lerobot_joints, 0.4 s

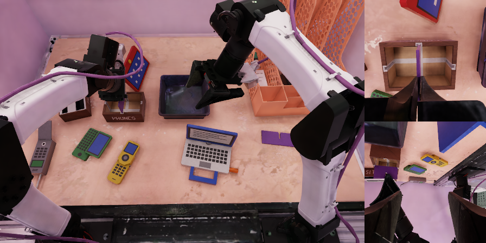R joints 27 122 126 -91 -22 99, 330 -28 204, -14 35 -92, -95 -30 3, 68. L joints -16 99 72 -30 -7 -12, 397 208 102, 54 -2 -84, -2 -100 1, 3. Camera -24 18 701, 48 -1 -88, -1 -100 0
{"right_j1.pos": 27.4, "right_j2.pos": 122.2, "right_j3.pos": 125.7, "right_j4.pos": -90.7, "right_j5.pos": -22.1, "right_j6.pos": 99.4, "right_grip.pos": 77, "left_j1.pos": -16.0, "left_j2.pos": 99.0, "left_j3.pos": 71.8, "left_j4.pos": -30.1, "left_j5.pos": -6.9, "left_j6.pos": -12.1, "left_grip.pos": 4}

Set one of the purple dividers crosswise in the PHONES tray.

{"right_j1.pos": 27.4, "right_j2.pos": 122.2, "right_j3.pos": 125.7, "right_j4.pos": -90.7, "right_j5.pos": -22.1, "right_j6.pos": 99.4, "right_grip.pos": 77, "left_j1.pos": -16.3, "left_j2.pos": 103.5, "left_j3.pos": 70.3, "left_j4.pos": -27.3, "left_j5.pos": -8.0, "left_j6.pos": -12.9, "left_grip.pos": 0}
